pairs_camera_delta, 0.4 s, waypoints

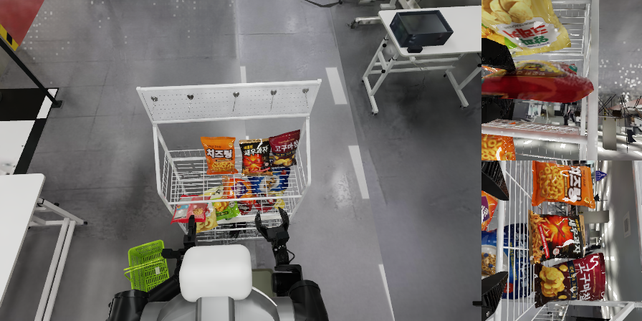R 129 213 1260, -18 -82 54, 98 -13 14, 94. L -245 294 1373, -4 -70 72, -5 -71 -70, 26. Camera 1269, 1 -48 -88

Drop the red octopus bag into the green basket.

L: position x=-12 y=+94 z=-53 rotation rx=-0.3 ry=-0.2 rz=+1.2 grip=-26
